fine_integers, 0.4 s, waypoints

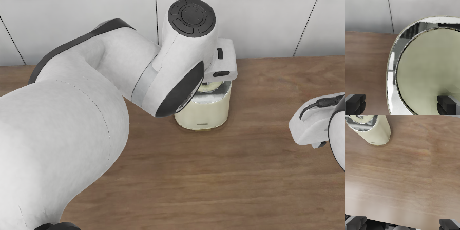R 331 -249 308, 1 0 -100, 3 -100 0, 78. L 574 -49 149, 26 -3 -96, -9 -100 1, 77. Camera 112 54 838, 49 -8 -87, -17 -99 0
33150,-24895,30837,31411,469,219,7800,57378,-4899,14925,30889,-1424,4172,7733

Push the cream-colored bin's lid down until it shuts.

33145,-24895,30830,31411,469,216,7800,55353,-4507,21422,30955,-1369,4262,7755
